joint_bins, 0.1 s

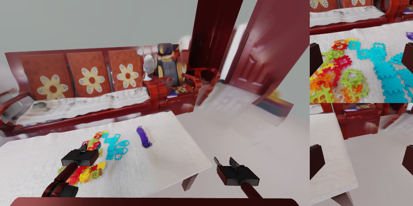R joints 70 -73 -80 -115 22 29 -2, 416 -425 127, 92 -1 -39, -1 -100 0, 92. L joints -63 -90 106 -132 24 38 -18, 495 421 148, 93 -1 -36, -1 -100 1, 92. Torso joints 438. Base. Camera 88 0 793, 81 0 -58, 0 -100 0

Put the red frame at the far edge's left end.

128 128 128 128 128 128 128 254 128 128 128 128 128 128 128 254 128 132 127 127
